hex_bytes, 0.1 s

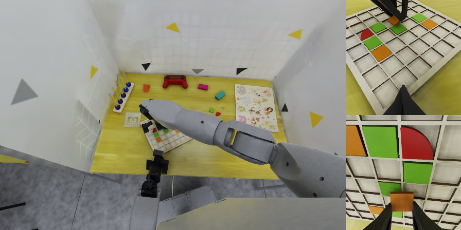R -43 854 352, 31 95 -1, -43 15 89, 24. L -64 864 202, 18 51 84, 98 1 -21, 0. Base. Head -17 64. Camera 886, -1 90 44, 100 1 0

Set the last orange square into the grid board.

7F6804800800800800BF4800800800800800800FFF800800800800800
